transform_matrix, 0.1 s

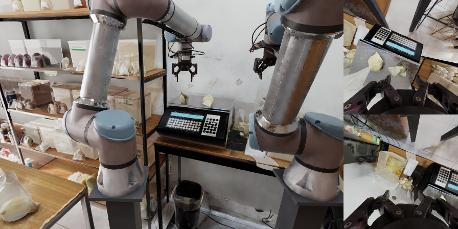R 407 -307 398, 36 -22 -91, 2 97 -23, 88. L 642 82 325, 10 0 -99, -2 100 0, 77. Camera -543 124 578, 93 3 -37, 3 -100 0
right matrix: -0.933 0.020 0.360 0.407 -0.066 0.972 -0.224 -0.307 -0.355 -0.233 -0.905 0.398; gripper: 0.088
left matrix: -0.994 -0.021 0.105 0.642 -0.021 1.000 -0.001 0.082 -0.105 -0.003 -0.994 0.325; gripper: 0.077

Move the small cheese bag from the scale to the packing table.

right matrix: -0.933 0.019 0.360 0.406 -0.067 0.972 -0.225 -0.307 -0.354 -0.234 -0.905 0.398
left matrix: -0.995 -0.012 0.101 0.645 -0.012 1.000 -0.002 0.078 -0.101 -0.004 -0.995 0.317; gripper: 0.078
